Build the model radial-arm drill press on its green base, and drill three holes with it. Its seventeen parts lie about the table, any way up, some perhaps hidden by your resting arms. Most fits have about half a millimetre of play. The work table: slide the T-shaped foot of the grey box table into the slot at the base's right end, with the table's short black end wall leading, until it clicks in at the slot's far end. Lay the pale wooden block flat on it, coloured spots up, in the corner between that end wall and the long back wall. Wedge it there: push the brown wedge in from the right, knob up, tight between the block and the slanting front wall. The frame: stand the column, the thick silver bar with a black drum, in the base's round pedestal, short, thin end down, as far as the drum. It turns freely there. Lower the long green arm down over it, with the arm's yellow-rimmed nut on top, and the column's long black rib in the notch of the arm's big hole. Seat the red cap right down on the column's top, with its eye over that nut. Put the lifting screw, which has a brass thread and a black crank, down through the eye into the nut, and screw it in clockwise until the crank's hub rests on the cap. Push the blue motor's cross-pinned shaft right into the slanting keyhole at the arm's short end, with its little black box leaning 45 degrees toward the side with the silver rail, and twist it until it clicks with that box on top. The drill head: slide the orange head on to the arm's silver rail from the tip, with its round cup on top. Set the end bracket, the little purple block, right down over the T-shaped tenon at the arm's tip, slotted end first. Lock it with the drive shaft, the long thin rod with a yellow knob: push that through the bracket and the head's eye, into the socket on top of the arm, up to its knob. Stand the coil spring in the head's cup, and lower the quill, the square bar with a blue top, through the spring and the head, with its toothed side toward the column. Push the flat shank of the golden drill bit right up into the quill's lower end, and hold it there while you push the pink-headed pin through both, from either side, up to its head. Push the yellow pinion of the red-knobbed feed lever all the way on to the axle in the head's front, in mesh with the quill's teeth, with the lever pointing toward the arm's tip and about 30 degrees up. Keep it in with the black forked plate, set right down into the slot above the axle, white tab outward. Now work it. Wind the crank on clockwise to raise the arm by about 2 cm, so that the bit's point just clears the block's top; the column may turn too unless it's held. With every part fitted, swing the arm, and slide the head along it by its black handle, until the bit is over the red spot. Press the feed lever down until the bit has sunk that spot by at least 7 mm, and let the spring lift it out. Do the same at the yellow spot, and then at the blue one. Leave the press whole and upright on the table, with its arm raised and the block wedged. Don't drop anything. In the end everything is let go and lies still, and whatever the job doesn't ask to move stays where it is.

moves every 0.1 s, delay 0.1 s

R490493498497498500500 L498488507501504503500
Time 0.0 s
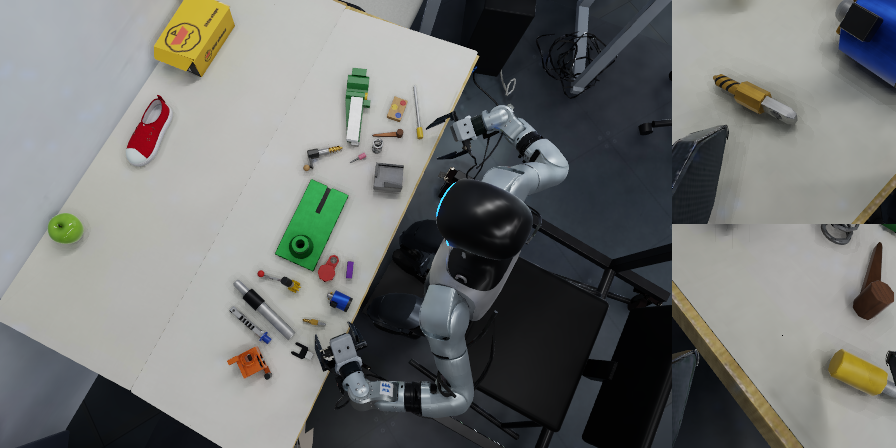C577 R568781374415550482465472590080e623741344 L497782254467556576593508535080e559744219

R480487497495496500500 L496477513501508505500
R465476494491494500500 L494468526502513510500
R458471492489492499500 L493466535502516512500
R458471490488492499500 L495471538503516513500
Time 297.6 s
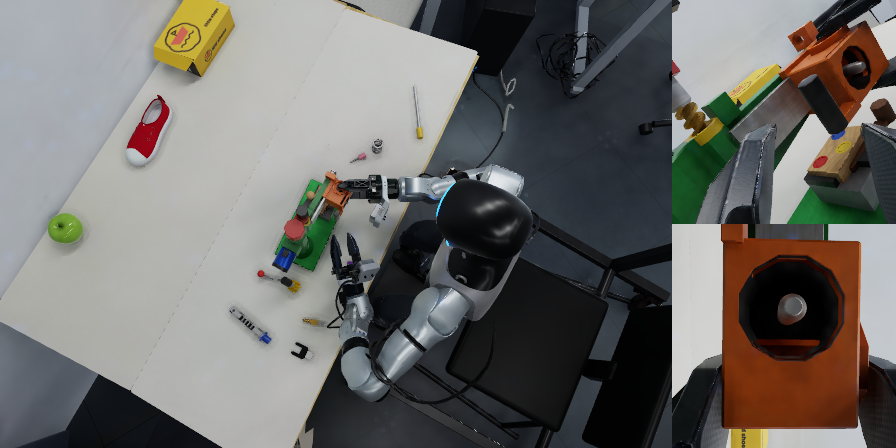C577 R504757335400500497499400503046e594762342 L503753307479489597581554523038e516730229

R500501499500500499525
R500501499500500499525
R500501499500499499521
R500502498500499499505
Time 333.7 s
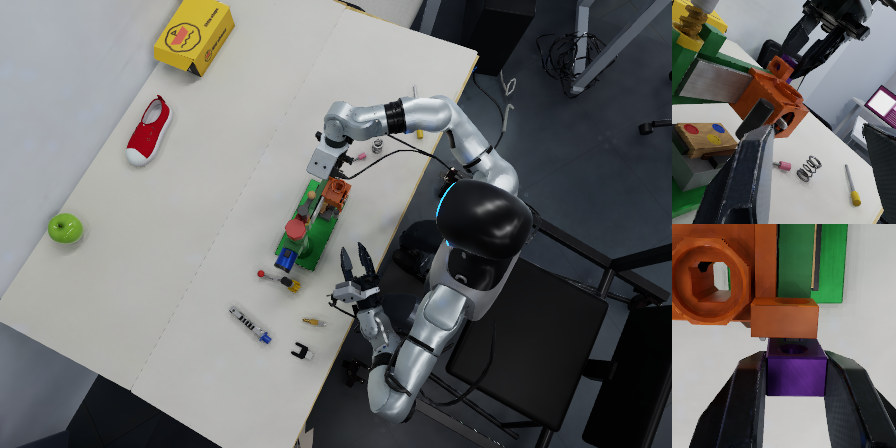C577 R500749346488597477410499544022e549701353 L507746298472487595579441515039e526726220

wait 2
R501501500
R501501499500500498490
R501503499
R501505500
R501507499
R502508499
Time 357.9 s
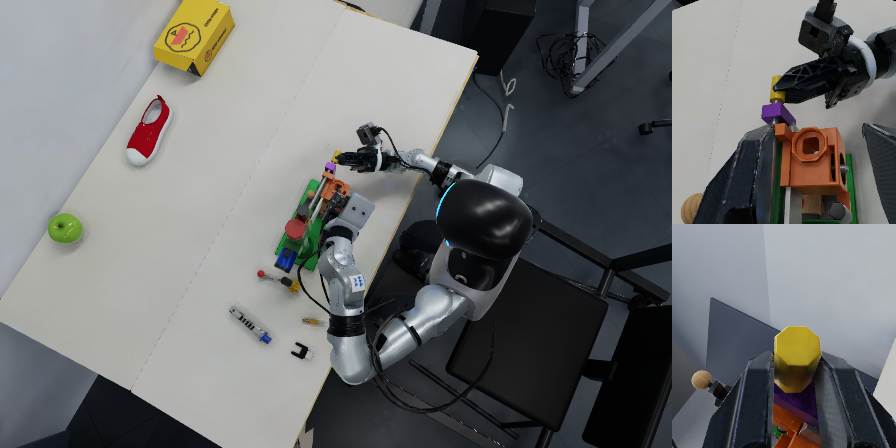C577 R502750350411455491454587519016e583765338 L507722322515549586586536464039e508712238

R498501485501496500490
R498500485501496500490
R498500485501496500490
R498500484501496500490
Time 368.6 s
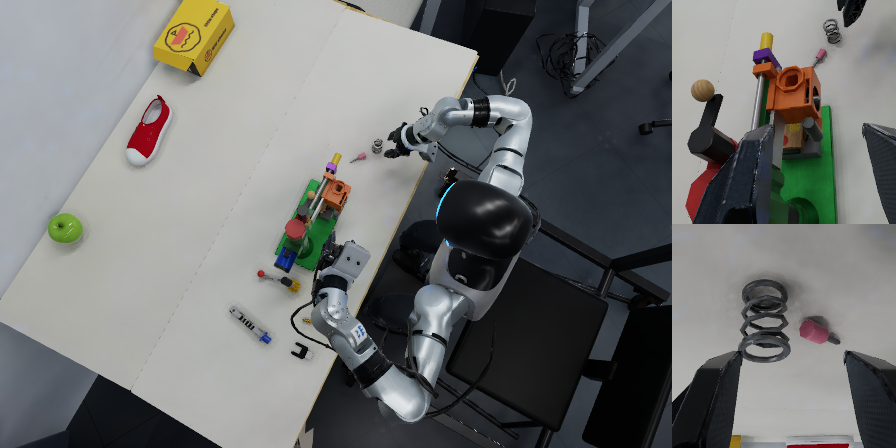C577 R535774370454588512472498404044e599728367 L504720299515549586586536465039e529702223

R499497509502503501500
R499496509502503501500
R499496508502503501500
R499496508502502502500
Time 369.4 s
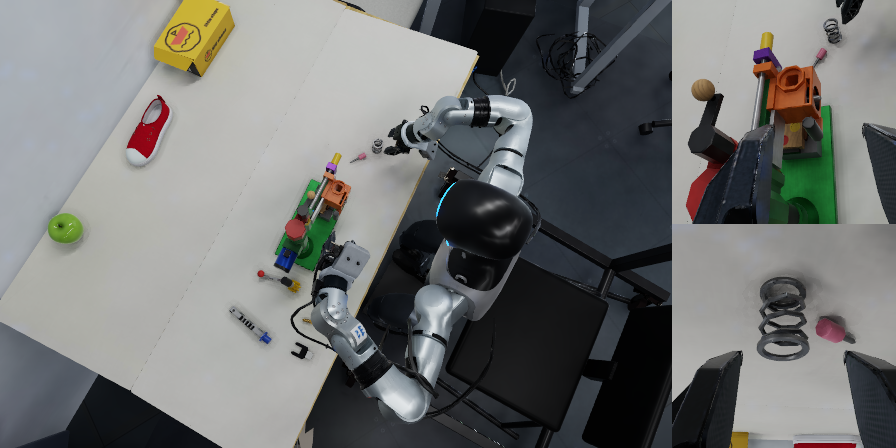C577 R535773373454587514470500405044e599728367 L504720299515549586586536465039e529702223

hold
hold
R498502501
R497505501
R496508501499499499500
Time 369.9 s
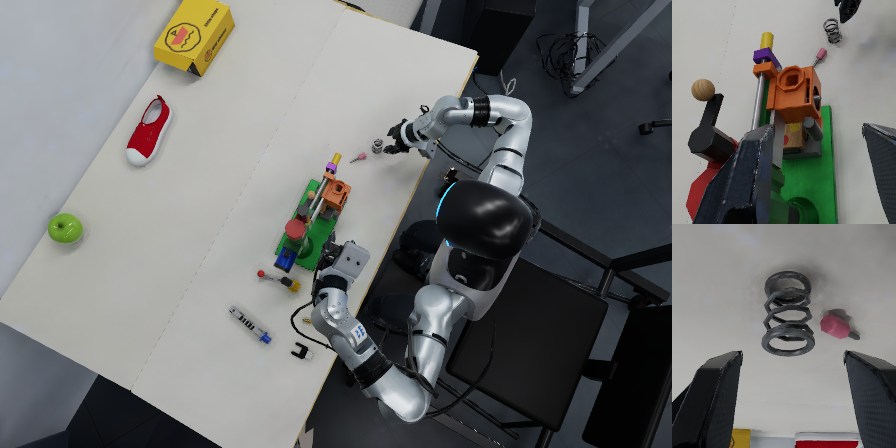C577 R534773373453587515470500405044e598729367 L504720299515549586586536465039e529702223

R497510500
R497510500
R498510500
R497509500500498499500
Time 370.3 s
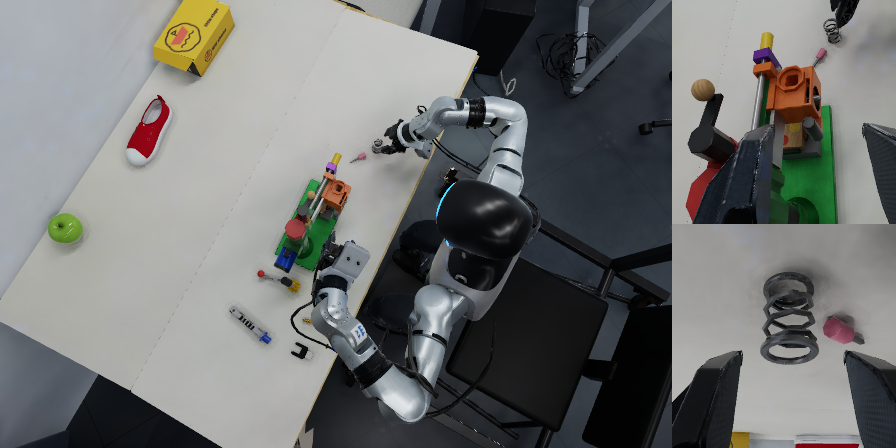C577 R532776374453587514470499405044e597731367 L504720299515549586586536465039e529702223

R497509500
R496509500
R497508500
R497508500
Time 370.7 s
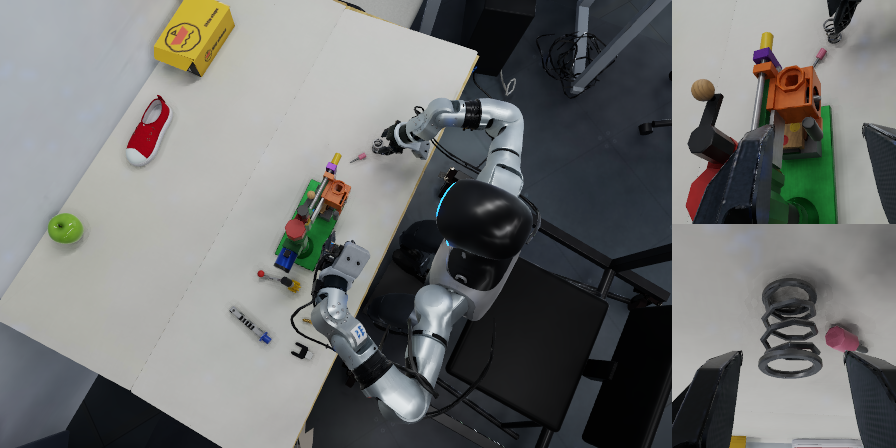C577 R531778374453587514471500404044e595733367 L504720299515549586586536465039e529702223

R497509500
R496509499
R497508499
R497508499
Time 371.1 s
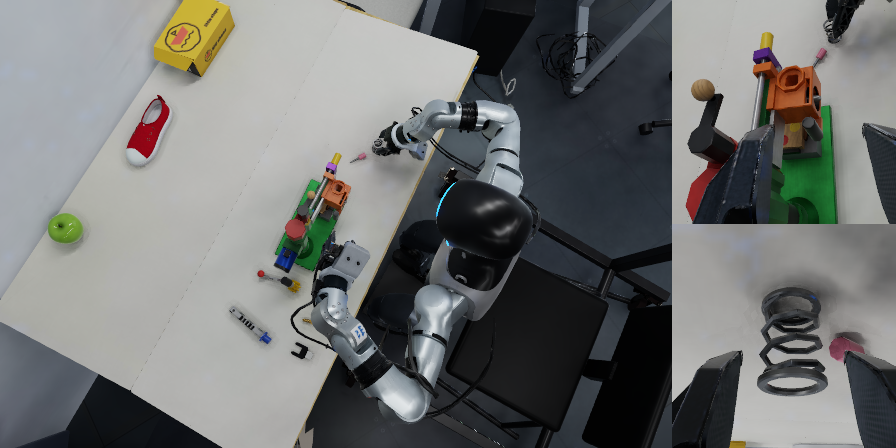C577 R530781375454587514471500404044e594735367 L504720299515549586586536465039e529702223

R496508500
R495508500
R496507499
R497505499
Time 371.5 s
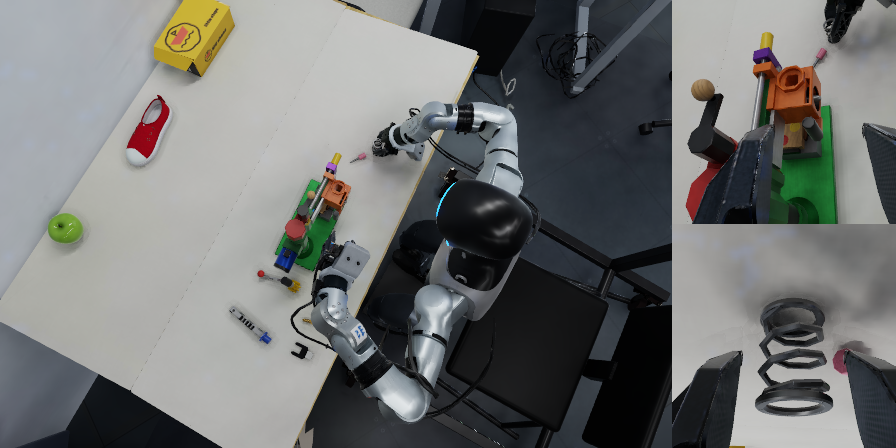C577 R528783375454588514471500404044e592736367 L504720299515549586586536465039e529702223

R498503498
R499501498
R499501498
R499500498
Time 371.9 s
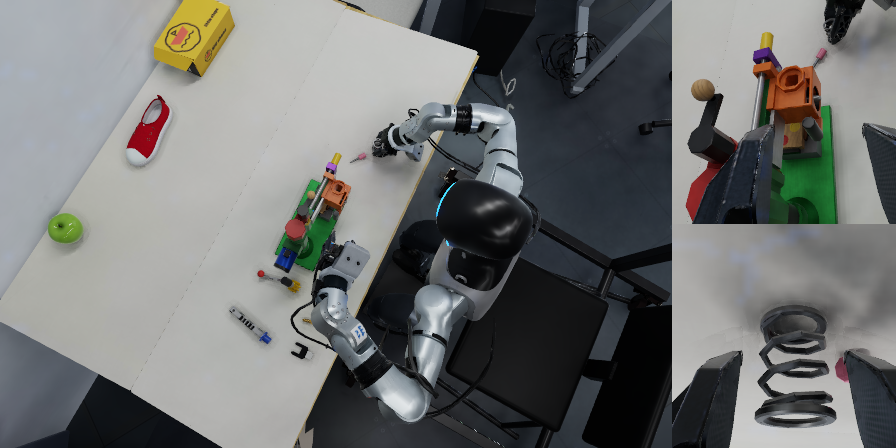C577 R528784375454588514471500404044e592736367 L504720299515549586586536465039e529702223

R499501498
R499500498
hold
hold
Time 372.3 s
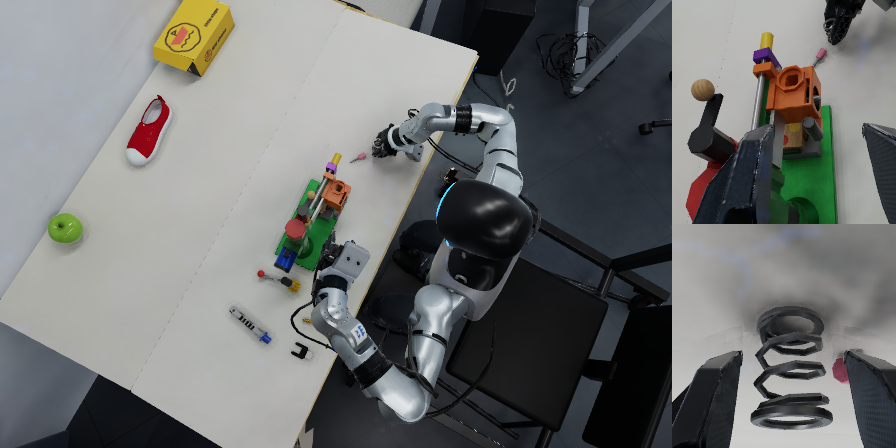C577 R528784375454588513472500404044e592737367 L504720299515549586586536465039e529702223

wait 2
R500500499500499500460
R500500499500499500460
R500500500500499500469
R500500501500500500473
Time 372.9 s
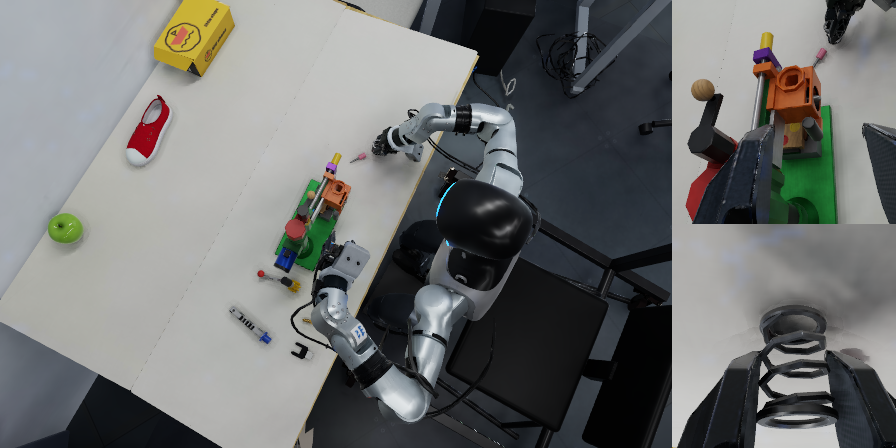C577 R528784374453588513473499404027e592736367 L504720299515549586586536465039e529702223

R501500501500500500473
R501500501500500500473
hold
hold
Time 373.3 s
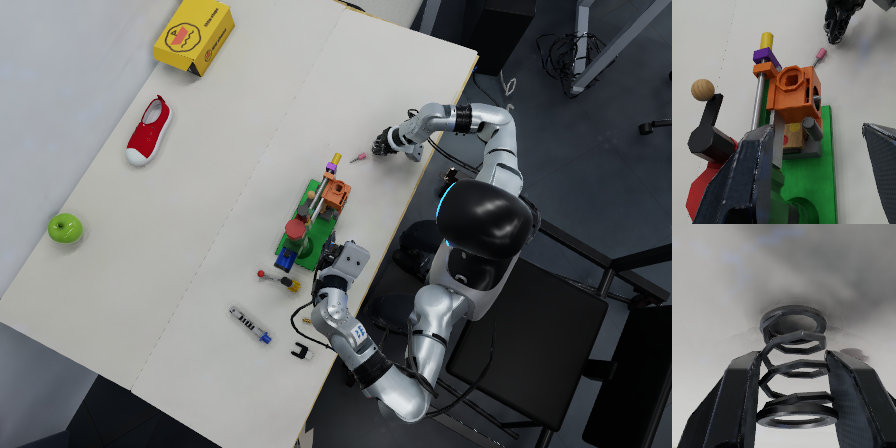C577 R528784374453588513473499404027e592736367 L504720299515549586586536465039e529702223

hold
hold
R499486500 L497499501499499496500
R498473499 L494499502498498492500
R495463491 L491497502498496489500
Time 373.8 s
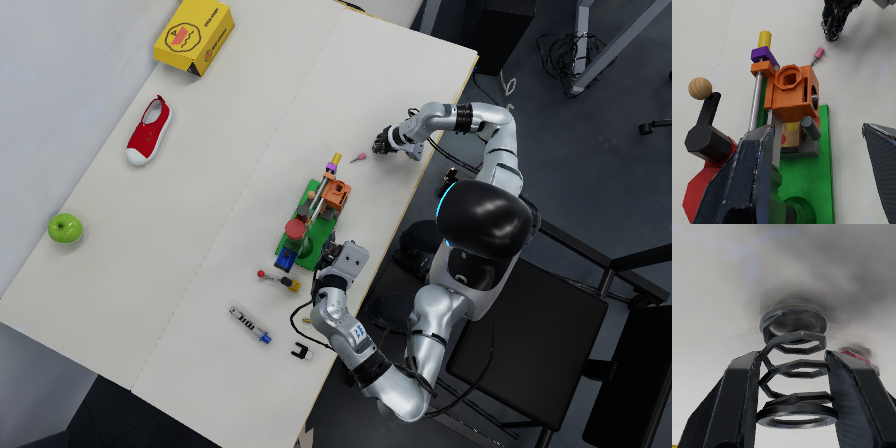C577 R528780375454587514472501404027e591735368 L503720299517550585588531464039e527702223

R492461485 L490496502498496488500
R492461481 L489496502497495487500
R496475487 L492496502498497491500
R496478484498498499490 L492496501498496491500
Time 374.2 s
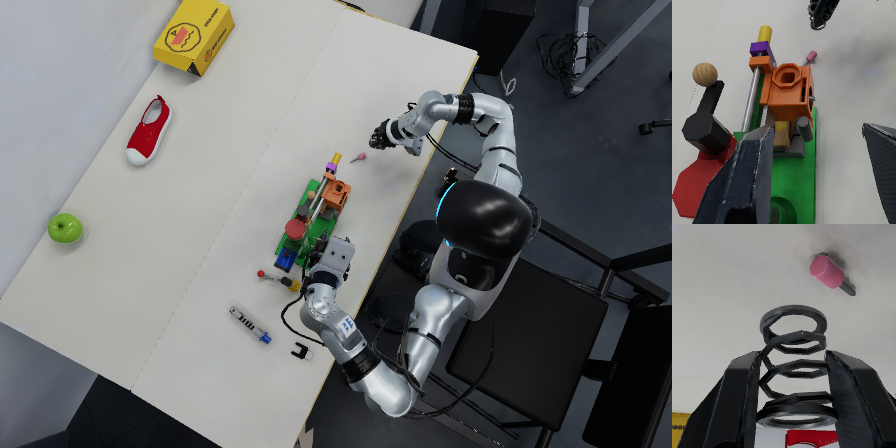C577 R524766372452587514473501404027e588729369 L500720300520550584593518468039e522704226

R494476482 L492496501498497490500
R490467478 L491496503497496488500
R495480483497499498490 L493496502498497492500
R495483481496499498490 L492497501498497492500
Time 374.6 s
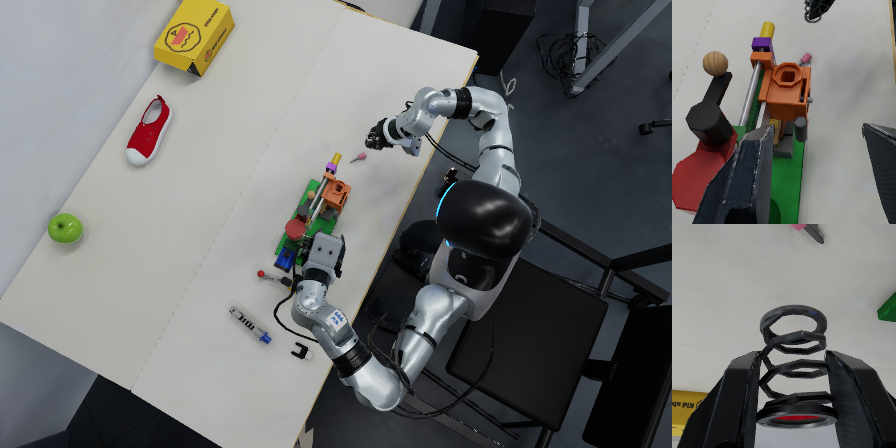C577 R521756366451586514475501403027e583725370 L497720301523550583595505471039e518706228

R492480479497499499490 L491497501498497490500
R487472474 L490496502497496488500
R492484481497499498490 L492497501498496492500
R492488479497499497490 L492499500497496492500
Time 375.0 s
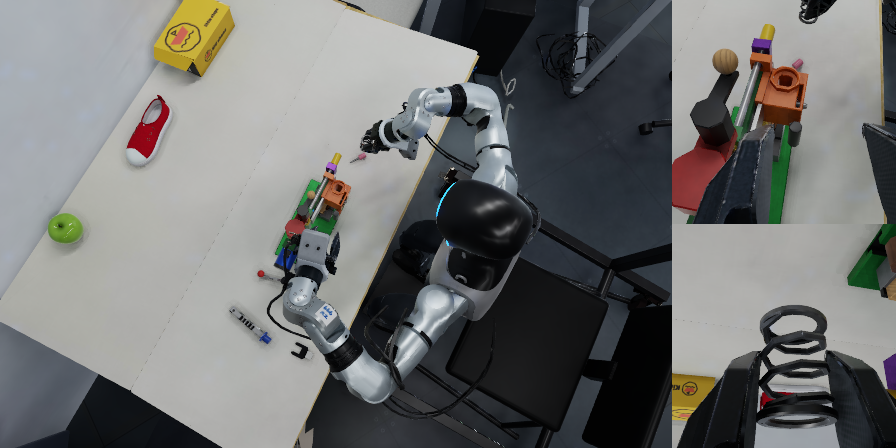C577 R517748360450586512477500403027e577720370 L495719302526549583596492474039e514706231

R489485476 L492498501497497490500
R483478469498499499490 L490497502497497488500
R490488479e485482496 L492498501498497492500
R489494478e485483495 L492499501497496492500
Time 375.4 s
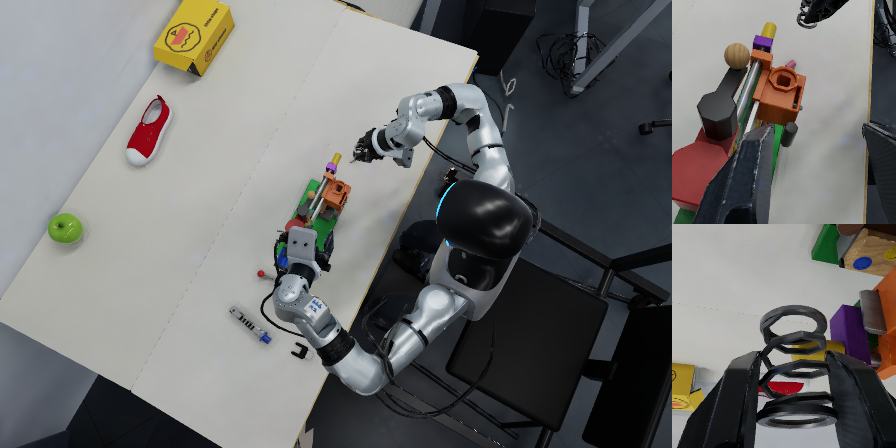C577 R512741351450586511479500402027e569717369 L492719303530548582595480477039e511706235

R486497475498500498490 L492498502497497490500
R482497466497498499490 L491497502497497489500
R487497478 L492498500498497492500
R490501483e487490493 L494499500498497493500
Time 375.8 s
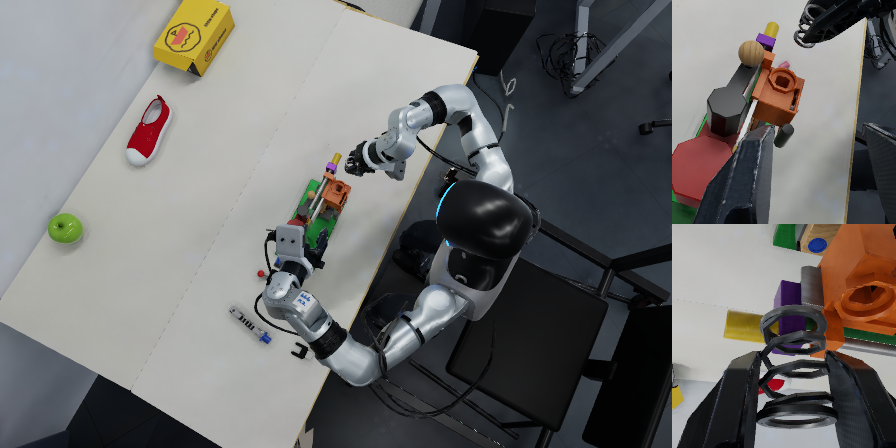C577 R507740343450586509480499402027e563713367 L489718303532548582593469481039e509706238

R491505486e490489494 L496498501498498494500
R491508485500499499490 L496498502498498494500
R492510488 L496498501498498495500
R492506490 L497498501499499496500
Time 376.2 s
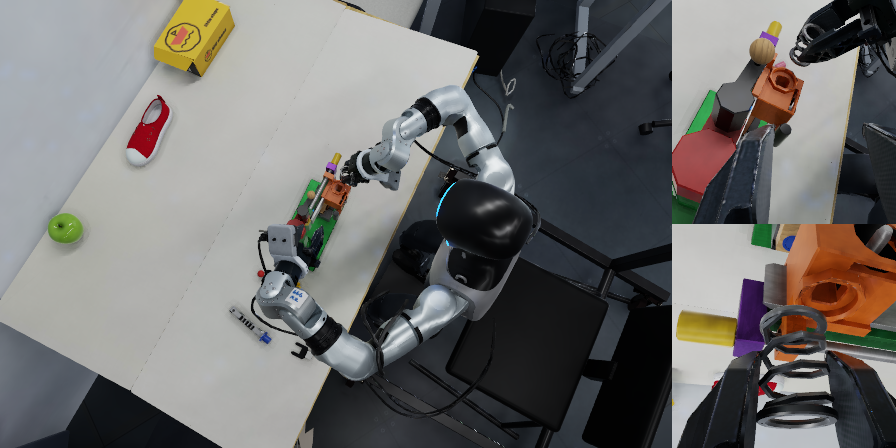C577 R505742338452587508481499402027e559711365 L487719304534547582591461485039e508706241

R492503492 L498498501
R493502493e496492496 L498498501500500498500
R494502493e497490496 L498497501499500498500
R494503494 L498497502
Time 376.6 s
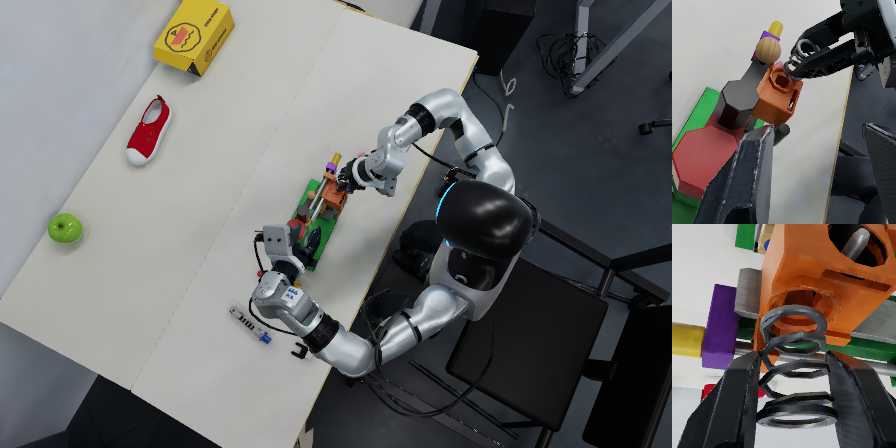C577 R503743336451587509480499402027e557711363 L487719304535546581589458486039e507706242

R495505493499500500490 L499498501499499498500
R496501495
R497498498 L501498501
R498498499 L500498501
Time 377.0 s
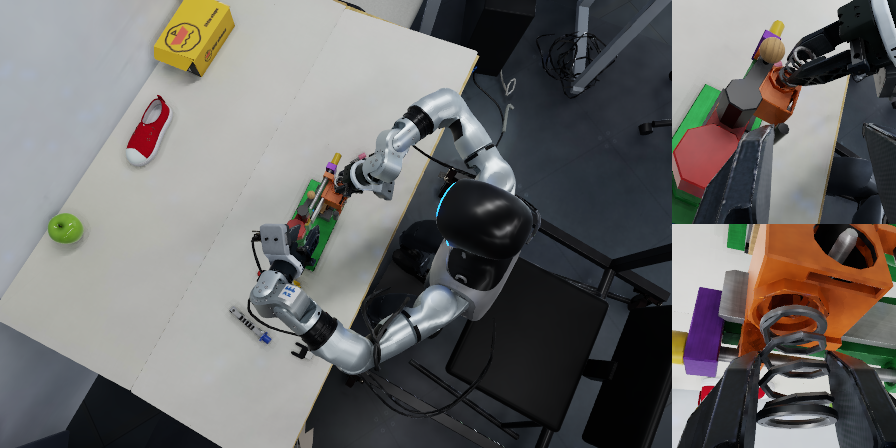C577 R502745334451587508480498402027e556710363 L486719304535547581589456488039e507705243

R498498499 L500498501
R498498499 L501498501
R498498499
R499499499
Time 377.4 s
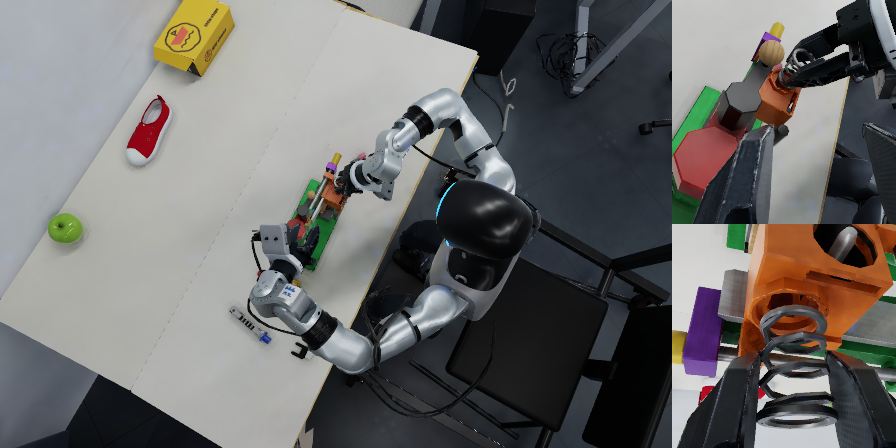C577 R502745334451587508480498402027e556710363 L486718304535547581589456487039e507705243

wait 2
R499500501
R499500502500499502490
R499502502
R500503502
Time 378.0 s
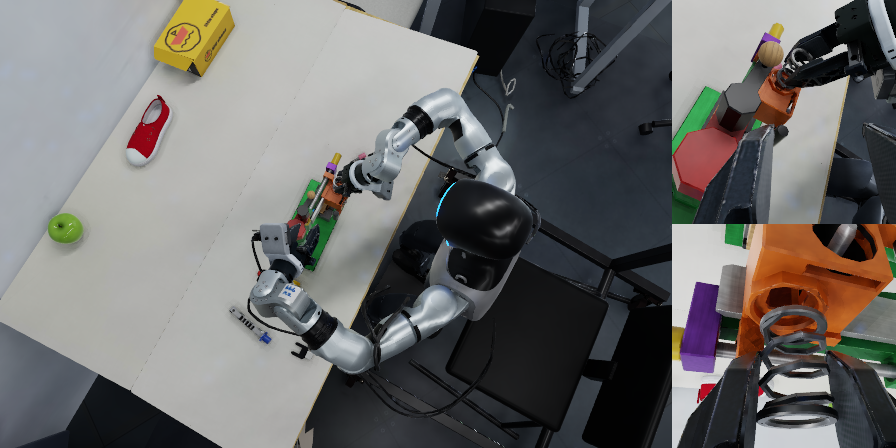C577 R502745335450586508480498402027e556710363 L486718304535547581589456487039e507705243

R500502500
hold
hold
hold
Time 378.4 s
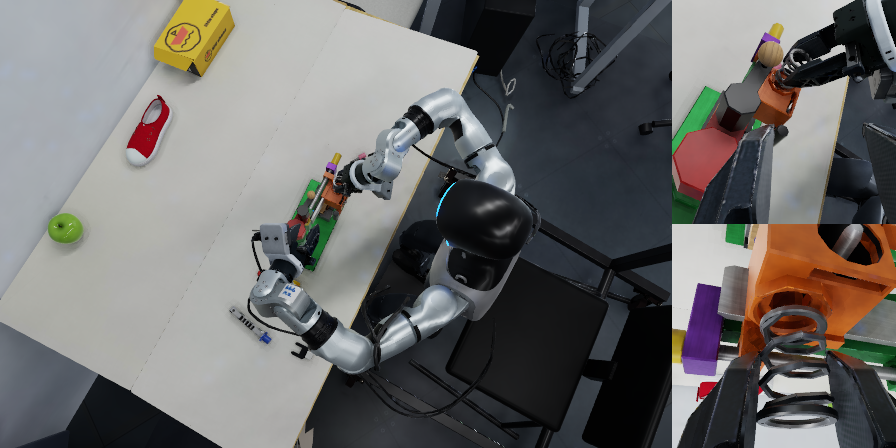C577 R502745335450586508481498402027e557710363 L486718304535547581589456487039e507705243

R501502501500501499490
R502502501499502499490
R501504501
R501506500
R500507500
R500507500
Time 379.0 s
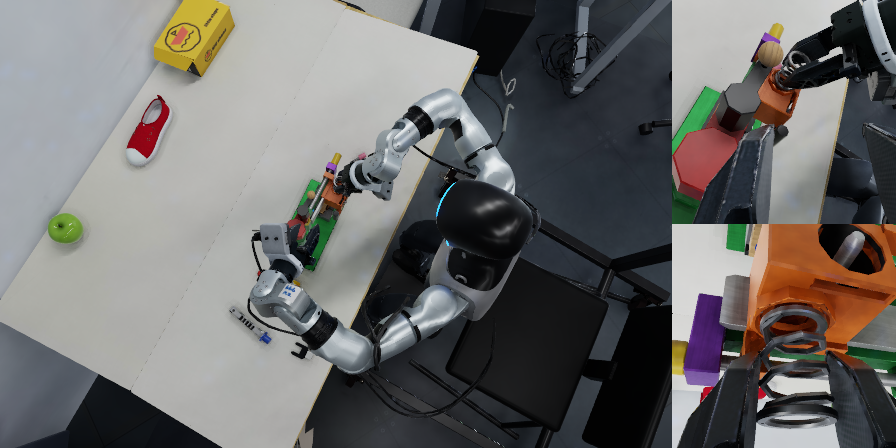C577 R502747335450586508479497402027e557711363 L486718304535547581589456487039e507705243

R501507500
R502507499e500497500
R502506500501500499490e500496500
R503507500
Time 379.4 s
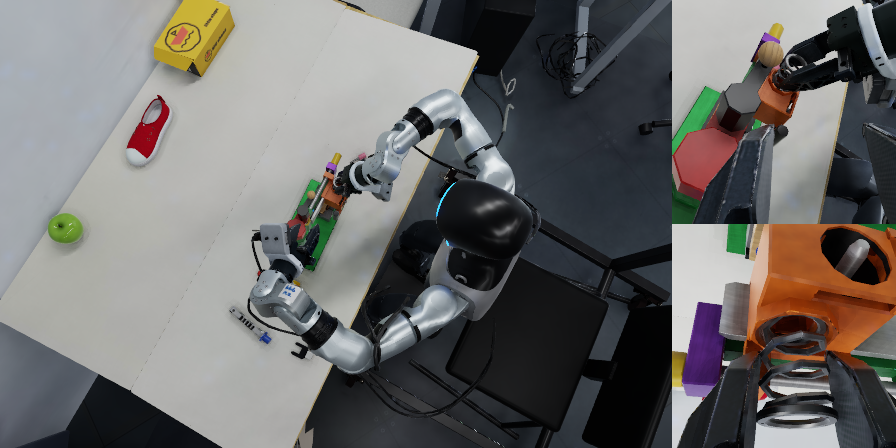C577 R502748335450586508479497402027e557711363 L486718304535547581589456487039e507705243

R503508500500500497490
R500500500500500500490
hold
hold
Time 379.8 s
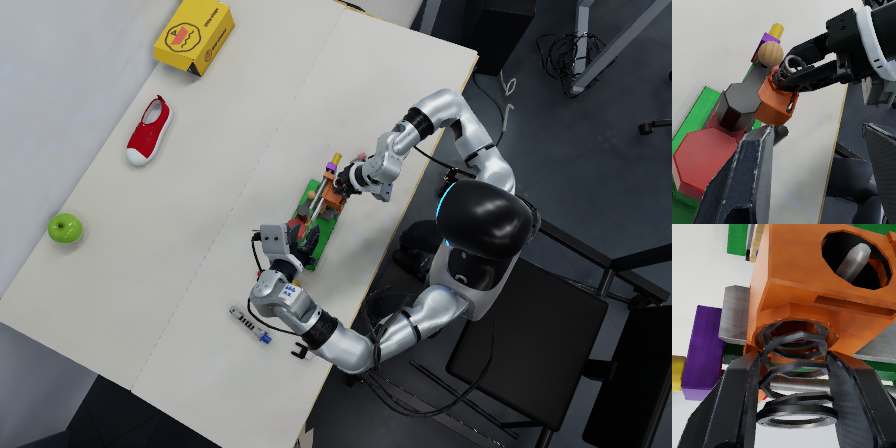C577 R502748335449586509479497402027e557711363 L486718304535547581589456487039e507705243

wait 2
R500500499500500500525
R499498499500500501525
R499498499500500501521
hold
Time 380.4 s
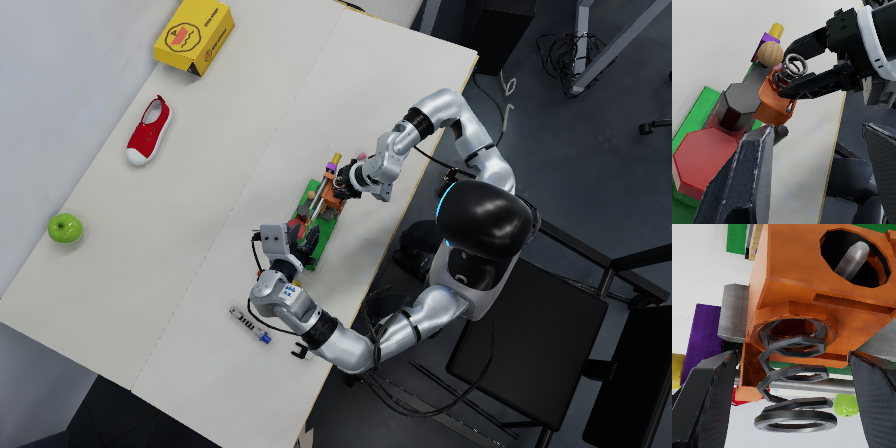C577 R502748335449586508479497402051e557711363 L486718304535547581589456487039e507705243

R499498500
hold
hold
hold
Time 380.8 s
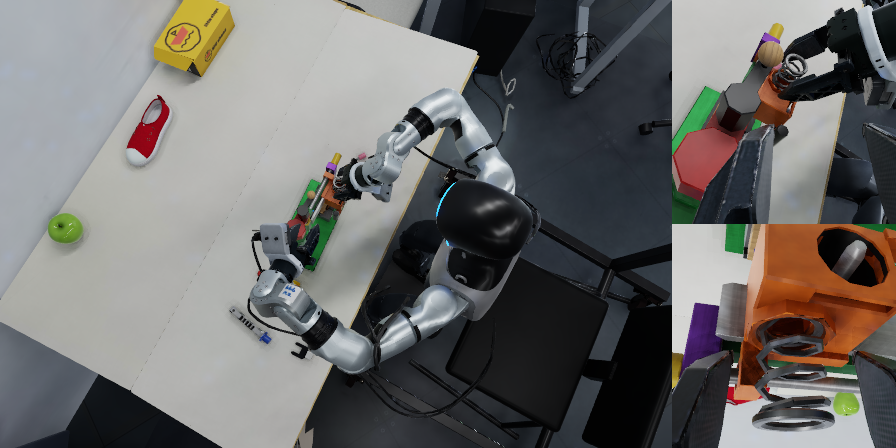C577 R502748335449586508479497402051e557710363 L486718304535547581589456487039e507705243

hold
R504492500 L494510492498496502495
R509485499 L489520484496492503495
R512483498 L485527478495489505500
R512486496 L484527477495488505500
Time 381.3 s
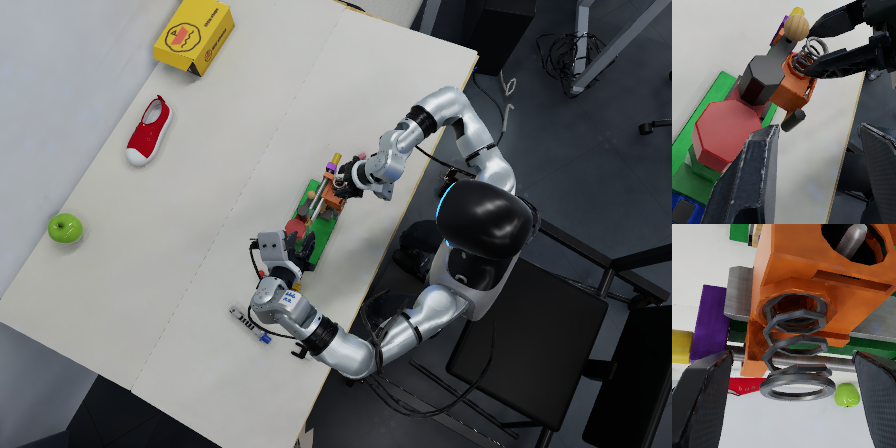C577 R503743335448585509479497402051e558709364 L482724299526552581591458497035e509707239

R511487497 L484527477495488506500
R507492498 L484528477495487506500
R504498499 L484528477495487506500
R502502499e502492499 L483527477495487506500
